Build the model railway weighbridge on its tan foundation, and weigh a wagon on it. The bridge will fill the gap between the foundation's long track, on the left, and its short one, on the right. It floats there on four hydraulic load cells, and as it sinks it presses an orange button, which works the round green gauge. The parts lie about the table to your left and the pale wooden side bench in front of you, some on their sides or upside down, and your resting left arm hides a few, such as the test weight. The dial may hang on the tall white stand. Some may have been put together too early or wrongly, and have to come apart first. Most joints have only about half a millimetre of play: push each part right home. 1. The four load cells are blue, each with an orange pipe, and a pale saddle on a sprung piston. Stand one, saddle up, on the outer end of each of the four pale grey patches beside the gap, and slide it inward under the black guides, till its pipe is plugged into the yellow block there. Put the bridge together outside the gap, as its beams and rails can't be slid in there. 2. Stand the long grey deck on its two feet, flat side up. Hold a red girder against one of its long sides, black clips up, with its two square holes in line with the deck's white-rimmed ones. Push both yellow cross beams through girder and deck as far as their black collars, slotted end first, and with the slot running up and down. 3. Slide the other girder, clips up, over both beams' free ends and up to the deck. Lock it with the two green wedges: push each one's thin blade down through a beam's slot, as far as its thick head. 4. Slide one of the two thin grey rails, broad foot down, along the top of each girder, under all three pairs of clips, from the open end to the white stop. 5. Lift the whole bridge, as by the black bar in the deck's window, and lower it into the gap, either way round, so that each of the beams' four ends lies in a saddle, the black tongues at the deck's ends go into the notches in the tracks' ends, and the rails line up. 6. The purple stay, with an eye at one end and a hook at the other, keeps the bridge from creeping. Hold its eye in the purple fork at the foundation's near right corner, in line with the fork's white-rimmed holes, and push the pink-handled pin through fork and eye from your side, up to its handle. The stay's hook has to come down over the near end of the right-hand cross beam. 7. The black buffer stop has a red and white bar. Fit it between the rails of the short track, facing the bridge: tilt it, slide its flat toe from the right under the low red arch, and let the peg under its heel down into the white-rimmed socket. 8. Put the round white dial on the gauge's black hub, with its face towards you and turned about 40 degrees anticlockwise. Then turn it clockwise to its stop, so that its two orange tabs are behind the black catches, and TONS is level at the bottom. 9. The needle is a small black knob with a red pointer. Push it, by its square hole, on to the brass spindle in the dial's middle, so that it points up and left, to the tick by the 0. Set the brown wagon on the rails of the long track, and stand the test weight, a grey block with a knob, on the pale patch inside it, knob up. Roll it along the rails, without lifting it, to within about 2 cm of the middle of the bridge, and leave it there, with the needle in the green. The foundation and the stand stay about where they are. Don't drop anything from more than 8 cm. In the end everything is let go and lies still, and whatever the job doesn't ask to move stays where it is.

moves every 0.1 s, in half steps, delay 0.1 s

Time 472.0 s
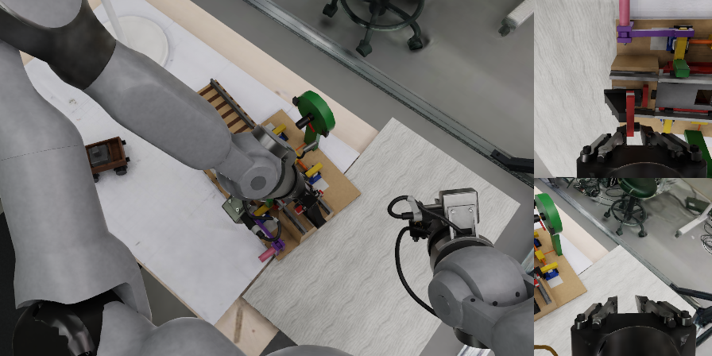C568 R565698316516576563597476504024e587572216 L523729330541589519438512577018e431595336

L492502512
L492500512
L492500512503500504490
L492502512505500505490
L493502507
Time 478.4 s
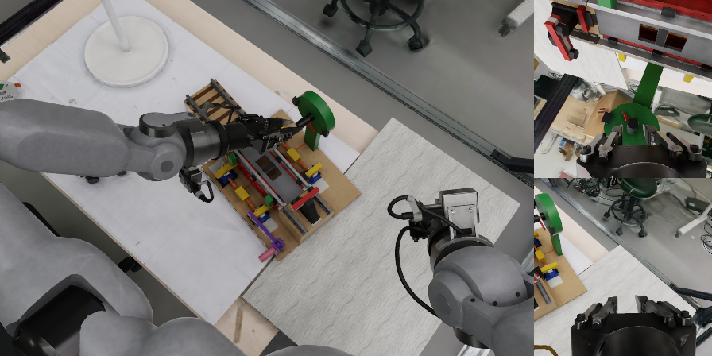C568 R565698316516576563597476504024e587572216 L515715362579546541441537572028e386621318

L509504505
L509506505
L509504507
L509504507
L509502507
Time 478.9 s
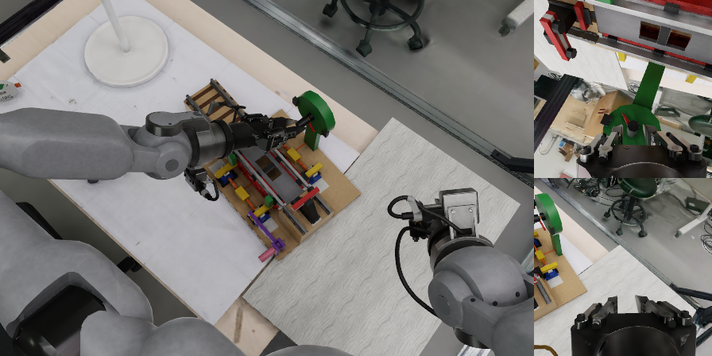C568 R565698316516576563597476504024e587572216 L517716363579546541441537572028e383629316

L507498505
L503496504
L500498502500500500495
L500500502500500500495
L500500502500500500490
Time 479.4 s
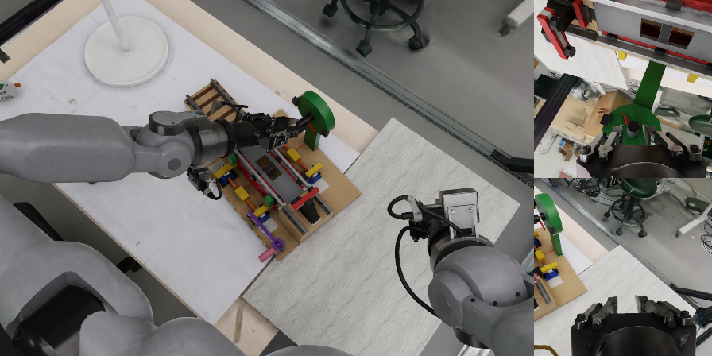C568 R565698316516576563597476504024e587572216 L518716364579546541441537572026e382633314

L502498500500500500490
L502498500500500500490
L500500500500500500492
L500500500500500500492
L500500500500500500495
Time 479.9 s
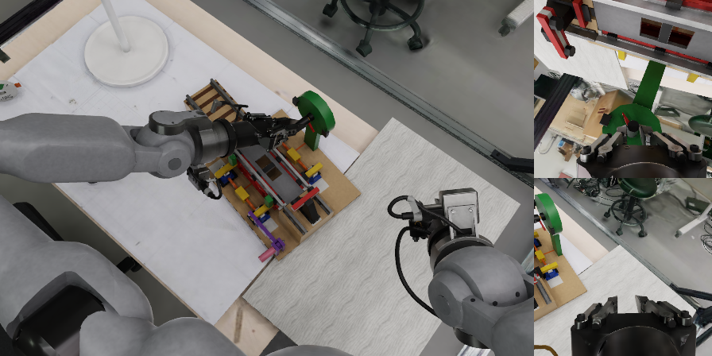C568 R565698316516576563597476504024e587572216 L518716364579546541441537572017e382634314

L500500500500500500495
L500500500500500500505
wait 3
L493500495
L488500490
L486500490
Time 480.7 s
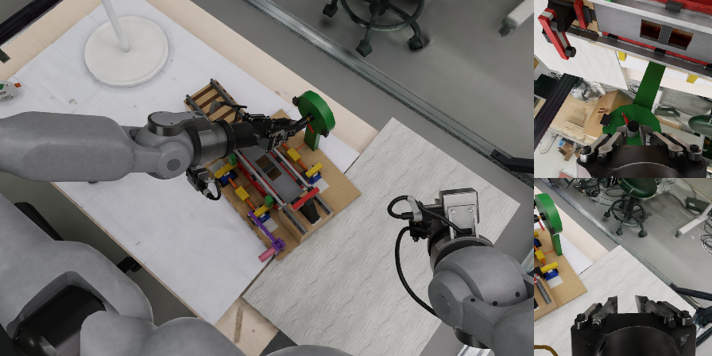C568 R565698316516576563597476504024e587572216 L517716363579546541441537572017e382631315

L493500493
L493500495
L491500493
L490502491
L490504490
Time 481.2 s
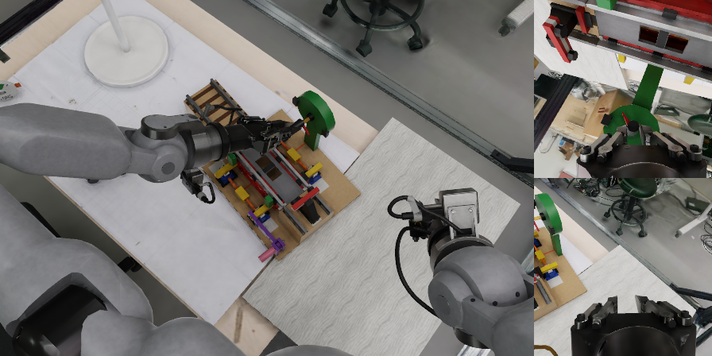C568 R565698316516576563597476504024e587572216 L515716362579546541441537572017e385623318

L492504489
L495504493
L497502496
hold
hold
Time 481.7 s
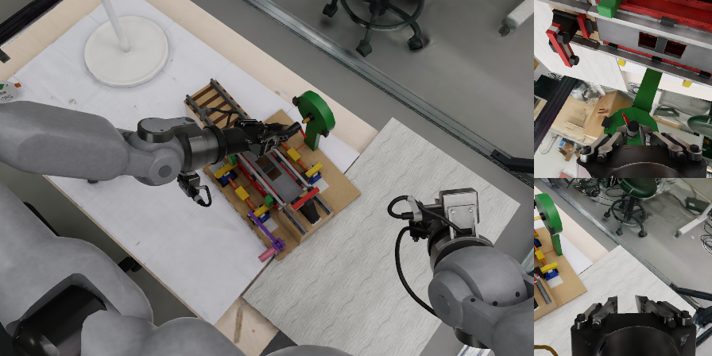C568 R565698316516576563597476504024e587572216 L513716361579546541441537572017e388617318

hold
L481480485
L461460472
L442478483495508519500
L429498502489512532500
L431496526494512536500e535402466
L432502532494512536500e529426471
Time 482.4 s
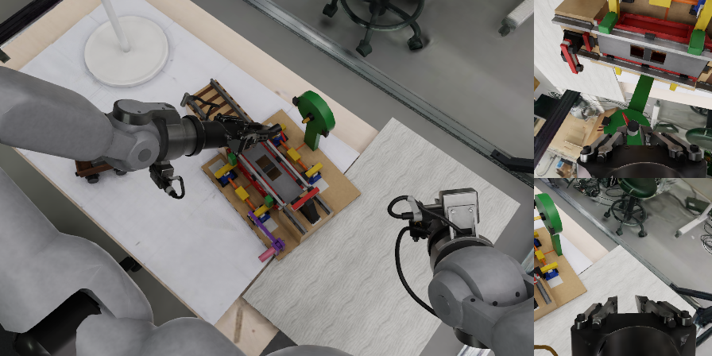C568 R565698316516576563597476504024e587572216 L501712358574559534440533573017e399591317

L437496535492512534500
L435494537492512534500
L439490537494512534500
L437494535492512534500
L439496535492512534500
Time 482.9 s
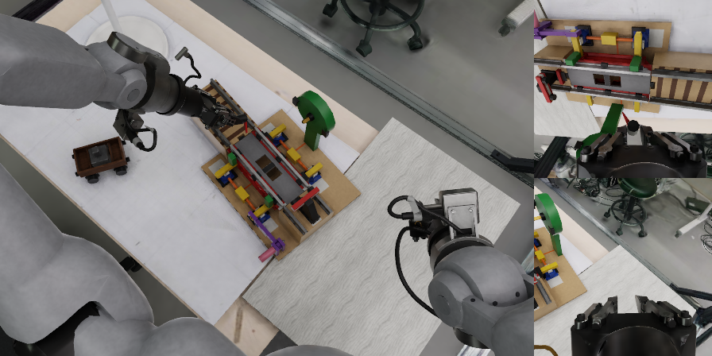C568 R565698316516576563597476504024e587572216 L484712364554582519441521578017e409576312

L437496537492512536500
L437498533492512536500
L437498535492512534500
L437500533490514534500
L437500535492514534500
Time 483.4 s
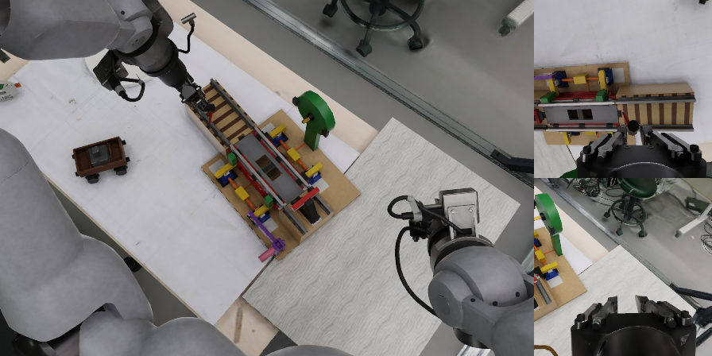C568 R565698316516576563597476504024e587572216 L467712370528596505445511583017e424570315

L439502535492512534500
L439504533490512536500
L439508533490514536500
L439512533492514534500
L436524531492512534500
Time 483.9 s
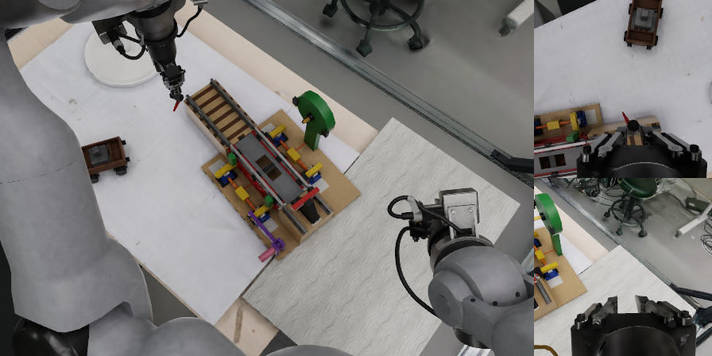C568 R565698316516576563597476504024e587572216 L450713377496600494454504589017e442573322

L438532529490512534500e595550543
L463524519494508521500e576536528
L463532519495506519500
L456546518494506523500
L456552516494508523500
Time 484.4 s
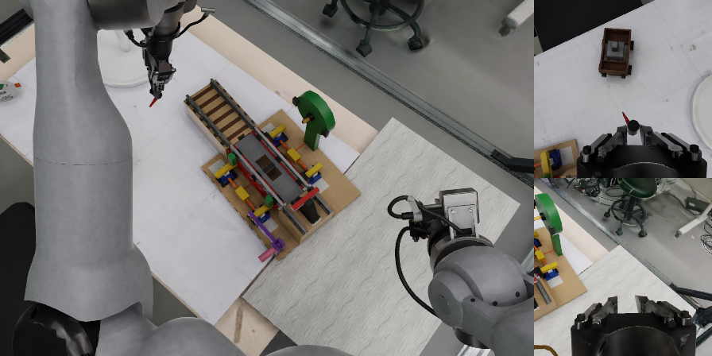C568 R565698316516576563597476504024e587572216 L438720383473596489461500592017e459583330

L466556516493508519500
L470562515495506517500e550576530
L472568513495506517500e549582528
L475542510496506513500
L479544508498504511500
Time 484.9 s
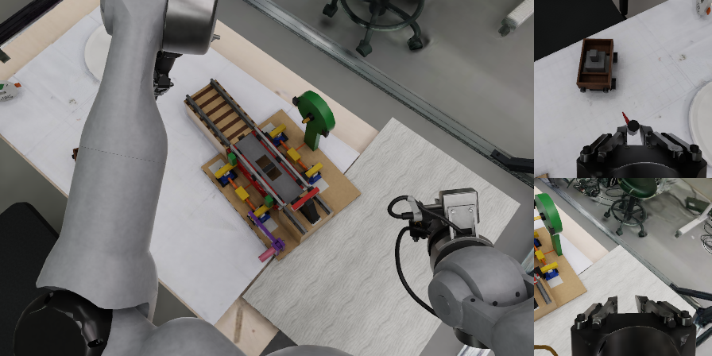C568 R565698316516576563597476504024e587572216 L430734386457589486467499594017e469601338

L482550511498504511500
L481554505496504511500
L485540507497504509500e526556508
L493532505e523542504
L494526503
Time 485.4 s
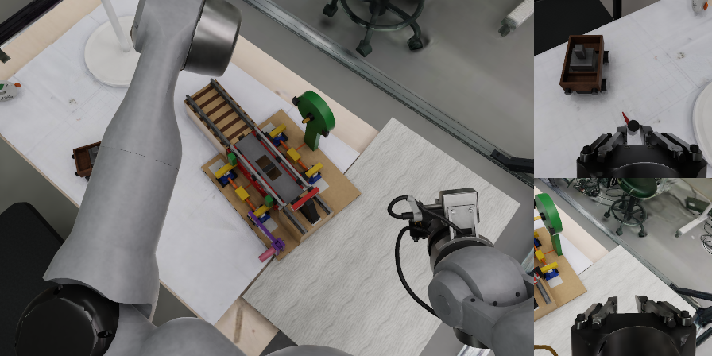C568 R565698316516576563597476504024e587572216 L426745387451586485470499595017e473614341

L494522501
L498520502
L500518502
L498512502e512516500
L498510500e514516498
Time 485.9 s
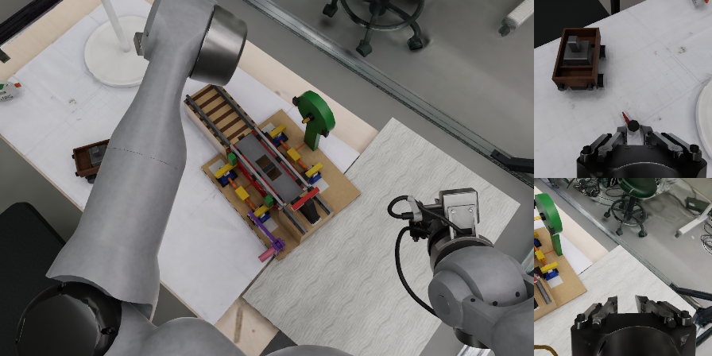C568 R565698316516576563597476504024e587572216 L425750388450585485470499595017e474619342

L496508501
L496510501
L498512502
L500508502
L500504502
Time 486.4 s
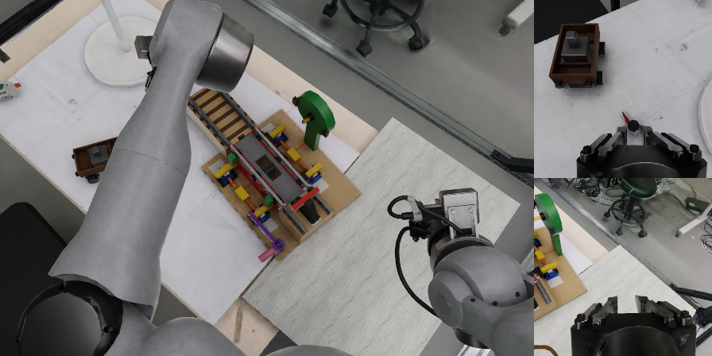C568 R565698316516576563597476504024e587572216 L425752387450585485470499595017e476621342

hold
hold
hold
hold
L500502500500500500516
L500500500500500500516
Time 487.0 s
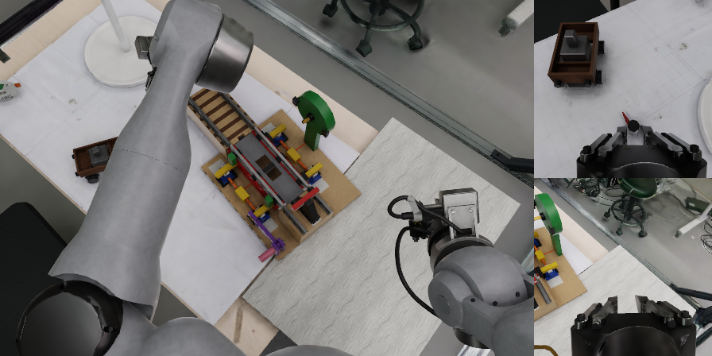C568 R565698316516576563597476504024e587572216 L425753388450585485470499595018e476622342

L500500500500500500512
hold
hold
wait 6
L509470503
L517442505
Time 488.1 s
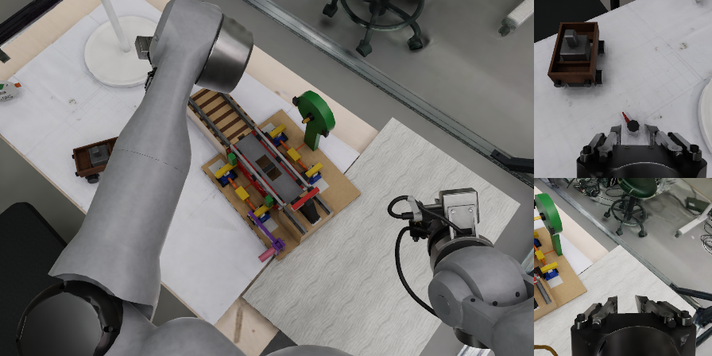C568 R565698316516576563597476504024e587572216 L425752388450585485470499595031e476621342

L510430510506494497540
L495436507509488492540
L468464501514482487540
L453490500519476483526
L446502491519474483514
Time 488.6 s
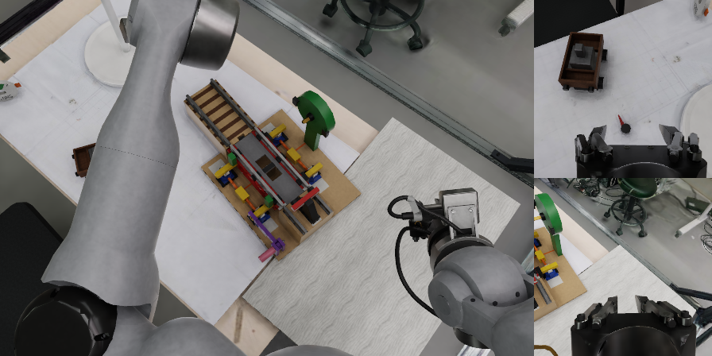C568 R565698316516576563597476504024e587572216 L424740390458590489461493592078e471607340

L448500495519474483505e437464499
L453500496519476481500e437466497
L445498497519476483500
L446500493519474483500
L448500495519474481500
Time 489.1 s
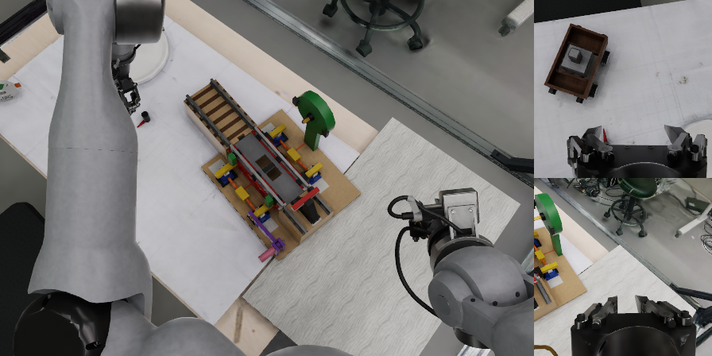C568 R565698316516576563597476504024e587572216 L412741390475597499439486578087e453599339

L450500494519474481500
L449500497519474483500
L451500496519476481500
L449500499521476480500
L447502497521474482500
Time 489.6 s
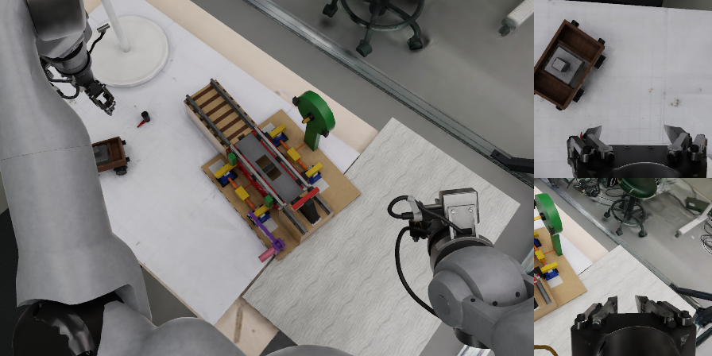C568 R565698316516576563597476504024e587572216 L400741391492599513421485560087e433594336

L449502497519474483500
L449500497519474481500
L447500497519476483500
L446502495519476483500
L449502497519474481500
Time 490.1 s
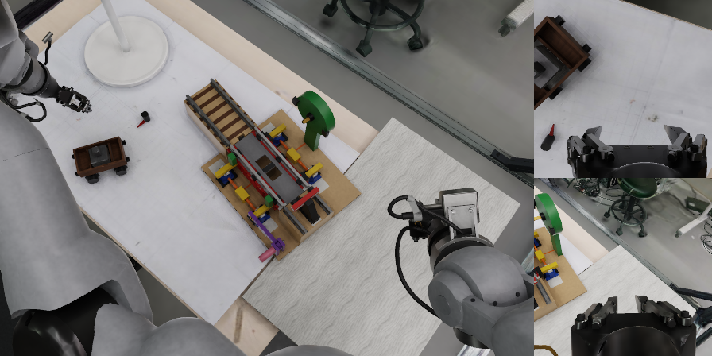C568 R565698316516576563597476504024e587572216 L388742392503595531408491538087e415594330

L446502495519474481500
L445500499521476482500
L445500499519476483500
L445500497519474483500
L445500499520474484500
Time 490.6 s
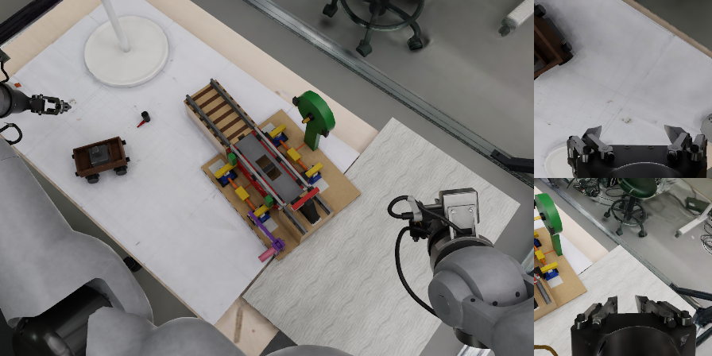C568 R565698316516576563597476504024e587572216 L376742392510586550401504515087e402599325

L447502497519476483500
L447500499521476482500
L443502498519476483500
L445502497519476483500
L445500499520476484500
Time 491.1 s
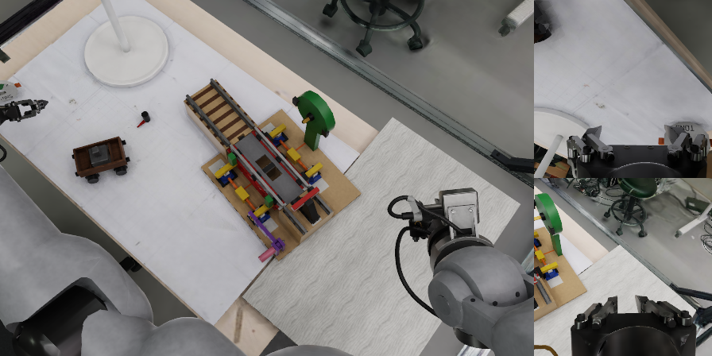C568 R565698316516576563597476504024e587572216 L363741393511573567402520494087e393608321

L447502497519476483500
L445502499519476483500
L467504497511488492500
L471502499509490494500
L466494504512486490500
